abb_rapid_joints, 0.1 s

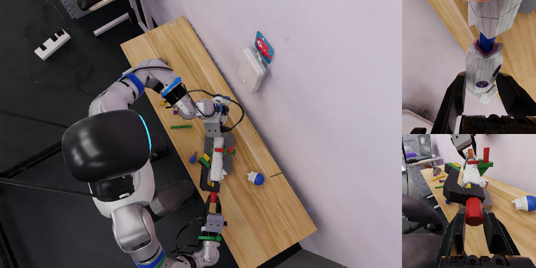R joints -8 -44 46 43 52 -50 59, 203 -122 97, 37 91 -20, 92 -39 -7, 22. L joints -60 43 -78 -6 35 53 -60, 319 153 121, 44 18 -88, -86 38 -35, 40. Camera 148 -161 1067, 8 26 -96, 95 -30 0
T_ROB_R: MoveAbsJ [-8.5,-43.7,45.6,43.4,51.5,-50.4,58.7], vmax, fine, tool0;
T_ROB_R: g_MoveTo 21.8;
T_ROB_L: MoveAbsJ [-59.8,43.1,-78.2,-6.4,35.5,52.8,-60.1], vmax, fine, tool0;
T_ROB_L: g_MoveTo 40.0;

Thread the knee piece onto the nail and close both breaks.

T_ROB_R: MoveAbsJ [-8.9,-43.1,45.9,42.3,51.0,-50.0,57.6], vmax, fine, tool0;
T_ROB_R: g_MoveTo 0.0;
T_ROB_L: MoveAbsJ [-59.8,42.6,-78.5,-6.5,36.3,54.3,-60.1], vmax, fine, tool0;
T_ROB_L: g_MoveTo 0.0;
